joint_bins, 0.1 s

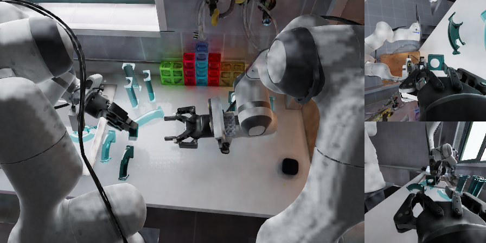R joints 2 37 12 -134 92 98 2, 369 139 307, -13 99 0, 99 13 11, 67. L joints 28 31 2 -121 -37 87 72, 363 247 304, -36 -87 -34, 13 32 -94, 48. Camera -106 -12 1117, 53 11 -84, 10 -99 -6

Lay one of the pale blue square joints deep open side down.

128 128 128 128 128 128 128 195 128 128 127 127 127 129 128 25
